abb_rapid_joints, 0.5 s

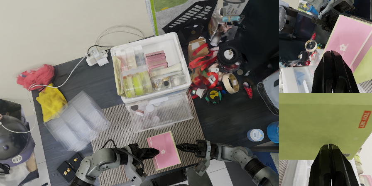R joints -3 -48 25 -2 -80 -38 -42, 172 -64 132, 37 93 0, 0 0 100, 0. L joints -43 71 -37 -21 -10 -39 -50, 174 19 220, -14 -87 -47, -37 48 -79, 0. Camera 196 25 1006, 22 -1 -97, -26 -96 -5
T_ROB_R: MoveAbsJ [-2.9,-47.7,24.7,-1.8,-79.6,-37.8,-41.6], vmax, fine, tool0;
T_ROB_R: g_MoveTo 0.0;
T_ROB_L: MoveAbsJ [-42.6,70.6,-37.0,-21.0,-10.0,-39.1,-50.4], vmax, fine, tool0;
T_ROB_L: g_MoveTo 0.0;

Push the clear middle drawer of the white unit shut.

T_ROB_L: MoveAbsJ [-42.3,73.7,-35.1,-19.6,-12.5,-42.3,-51.1], vmax, fine, tool0;
